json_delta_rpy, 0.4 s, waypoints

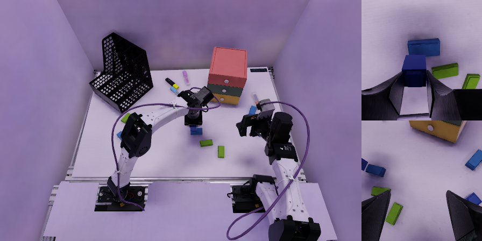R 265 -264 187, 86 33 -39, 30 -94 -13, 82. L 313 -35 90, 34 -6 -94, -4 -100 5, 31. Camera -185 8 952, 52 2 -86, 0 -100 -2

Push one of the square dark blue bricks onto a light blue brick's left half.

{"right": {"position": {"x": 0.1, "y": 0.0, "z": 0.3}}, "left": {"position": {"x": 5.1, "y": -3.8, "z": -19.7}, "rotation": {"roll": 2.5, "pitch": 0.0, "yaw": 2.3}, "grip": 0.21}}
